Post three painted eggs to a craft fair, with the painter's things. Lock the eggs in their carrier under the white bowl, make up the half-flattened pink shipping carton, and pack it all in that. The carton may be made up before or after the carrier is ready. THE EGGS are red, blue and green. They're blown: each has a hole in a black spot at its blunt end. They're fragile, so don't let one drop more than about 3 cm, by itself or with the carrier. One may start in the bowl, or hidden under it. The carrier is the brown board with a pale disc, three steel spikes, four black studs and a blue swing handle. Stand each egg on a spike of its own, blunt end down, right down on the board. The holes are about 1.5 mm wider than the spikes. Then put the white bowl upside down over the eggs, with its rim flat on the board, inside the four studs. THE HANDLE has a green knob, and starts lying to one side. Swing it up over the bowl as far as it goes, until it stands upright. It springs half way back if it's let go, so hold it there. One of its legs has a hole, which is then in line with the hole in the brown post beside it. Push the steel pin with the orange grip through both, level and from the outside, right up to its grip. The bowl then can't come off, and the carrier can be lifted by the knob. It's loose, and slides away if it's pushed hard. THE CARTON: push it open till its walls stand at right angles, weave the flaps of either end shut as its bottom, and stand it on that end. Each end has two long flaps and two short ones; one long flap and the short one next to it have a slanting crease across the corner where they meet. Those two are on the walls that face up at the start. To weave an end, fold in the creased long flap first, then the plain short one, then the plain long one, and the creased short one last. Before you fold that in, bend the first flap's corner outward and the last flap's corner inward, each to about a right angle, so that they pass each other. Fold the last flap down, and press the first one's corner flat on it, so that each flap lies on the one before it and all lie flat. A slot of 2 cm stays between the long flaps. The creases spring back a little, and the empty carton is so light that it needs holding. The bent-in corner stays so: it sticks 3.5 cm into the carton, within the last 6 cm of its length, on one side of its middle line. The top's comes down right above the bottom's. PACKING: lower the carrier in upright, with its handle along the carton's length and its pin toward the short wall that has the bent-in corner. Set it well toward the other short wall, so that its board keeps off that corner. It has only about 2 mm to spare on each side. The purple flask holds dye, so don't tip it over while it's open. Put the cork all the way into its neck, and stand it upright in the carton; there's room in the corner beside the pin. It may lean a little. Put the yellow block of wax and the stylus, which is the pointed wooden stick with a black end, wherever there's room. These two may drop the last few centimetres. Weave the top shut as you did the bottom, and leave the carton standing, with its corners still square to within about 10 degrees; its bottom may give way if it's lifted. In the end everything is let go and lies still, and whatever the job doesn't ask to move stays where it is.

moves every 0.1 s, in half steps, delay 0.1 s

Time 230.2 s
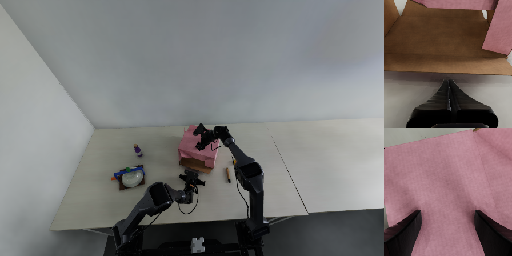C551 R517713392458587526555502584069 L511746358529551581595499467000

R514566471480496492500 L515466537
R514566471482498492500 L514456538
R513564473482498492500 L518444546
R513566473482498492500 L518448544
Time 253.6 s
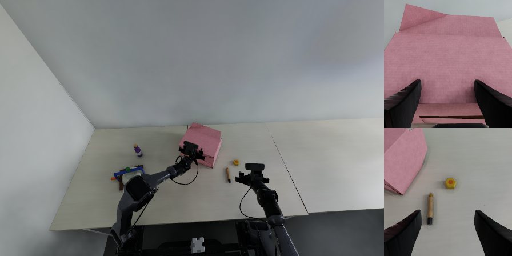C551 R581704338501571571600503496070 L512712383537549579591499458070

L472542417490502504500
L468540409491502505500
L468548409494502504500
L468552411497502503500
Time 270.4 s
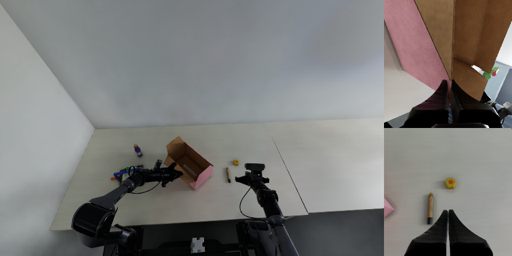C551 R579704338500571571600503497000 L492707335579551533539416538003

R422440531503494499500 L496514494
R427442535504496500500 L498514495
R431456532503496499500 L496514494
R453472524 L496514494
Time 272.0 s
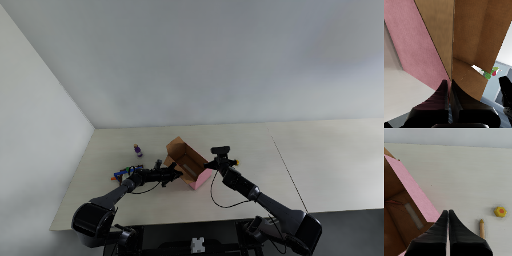C551 R536689353488569572599504513000 L492707335579551533539416538003

R441500528503494499500 L495514496
R436504530503494499500 L495512496
R421508534504492500500 L496514494
R437504526504494500500 L498514495
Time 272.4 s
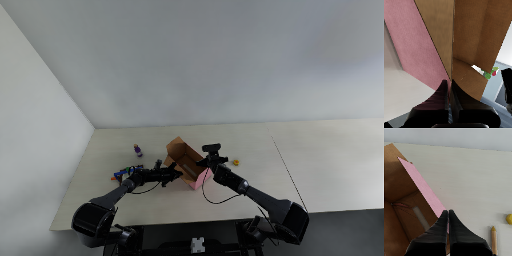C551 R524691358486569571599502516000 L492707335579551533539416538003

R437508526506492500500 L498514495
R431514530506492502500 L495514496
R417522533506490502500 L495514496
R437514526504492502500 L495514496
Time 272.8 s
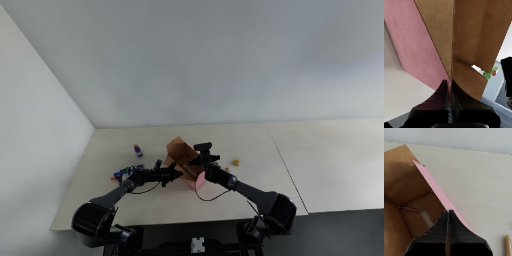C551 R516694361485568571598502519000 L492707335579551533539416538003

R459532526504494502500 L498512495
R474550531504494502500 L498512495
R480564533504496502500 L496514494
R503540536 L495514496
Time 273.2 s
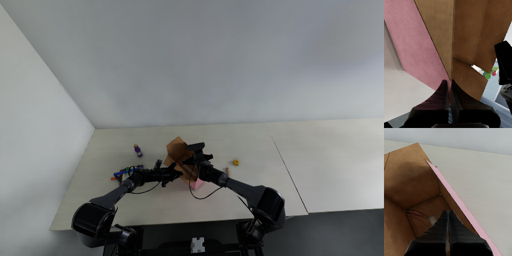C551 R508702365481567572597503523000 L492707335579551533539416538003

R523510538 L495514496
R523492529 L496512494
R523488527 L498512495
R522484526 L498514495
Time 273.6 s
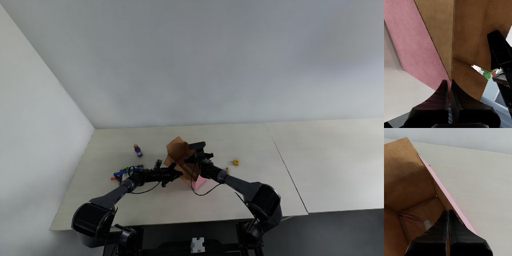C551 R511704369481568571597503523000 L492707335579551533539416538003

R525480530 L495514496
R519480523 L495514496
R515484521 L496512494
R515486521 L498512495
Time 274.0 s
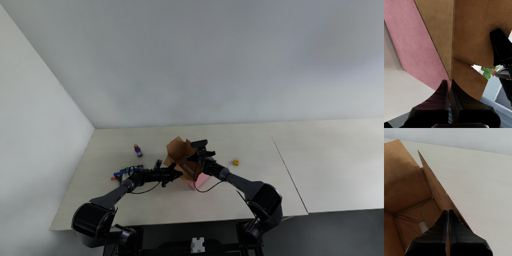C551 R514704372481568570597503524000 L492707335579551533539416538003

R519486523 L498514495
R519486523 L495514496
R519488523 L495512496
R519490523 L495514496
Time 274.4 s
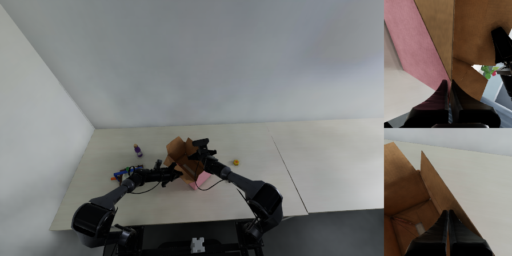C551 R515704374480568571597503524000 L492707335579551533539416538003

R516490519 L498514495
R511490515 L498512495
R508490512 L495512496
R506492511 L495514496
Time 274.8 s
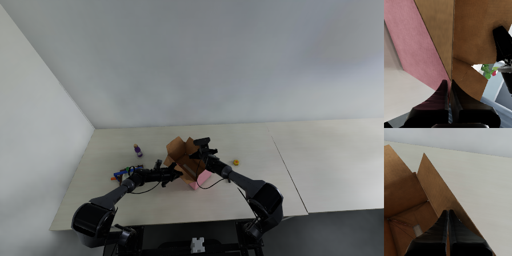C551 R517703375480568571597503524000 L492707335579551533539416538003

R506490511 L495512496
R507490509 L498514495
R506492511 L498514495
R506490511 L495514496
R506490511 L495512496
R506490511 L495512496
R506490511 L498514495
R506490511 L498512495
R505492509 L495512496
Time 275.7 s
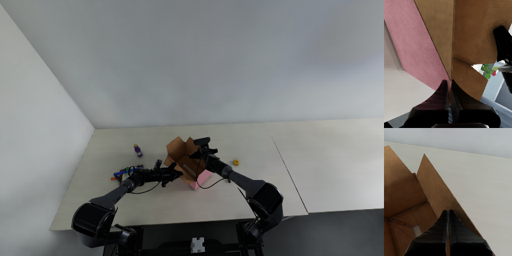C551 R517703376480567571597503524000 L492707335579551533539416538003

R503496503 L495514496
L495514496
L498512495
L498514495
R474480485501498498500 L495514496
R448460470501494498500 L495514496
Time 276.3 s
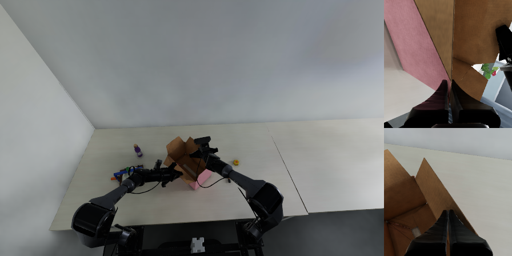C551 R517702377481567572597503523000 L492707335579551533539416538003

R424464484500490500500 L495512496
R413478505500486500500 L496514494
R411496526500486500500 L498514495
R440510519499490497500 L498514495
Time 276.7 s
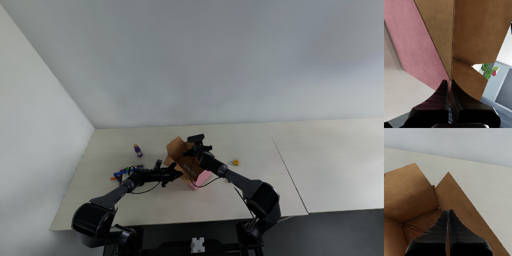C551 R506696377477566572596503528000 L492707335579551533539416538003

R440514519496490498500 L495512496
R432510524498488499500 L495514496
R416506530498486499500 L495512496
R437508517498490499500 L498512495
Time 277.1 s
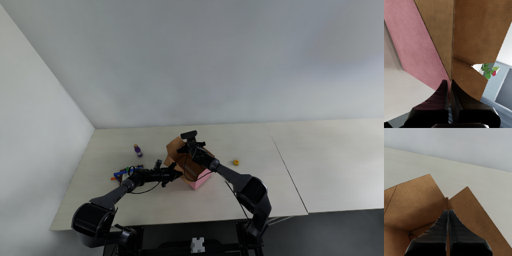C551 R497697382474566571595503532000 L492707335579551533539416538003

R443518522498490499500 L498514495
R445526529498492499500 L495514496
R440530536499490497500 L495512496
R454526527499494497500 L495512496
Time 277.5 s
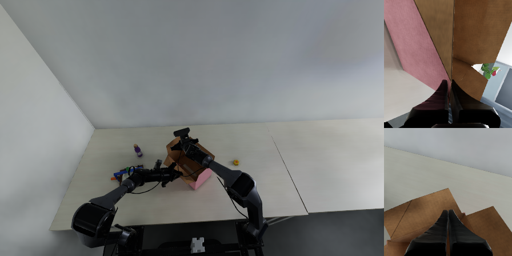C551 R486699389470566569593503538000 L492707335579551533539416538003

R466526520 L497512497
R471524518 L498512495
R473524517 L495514496
R481518509 L495514496
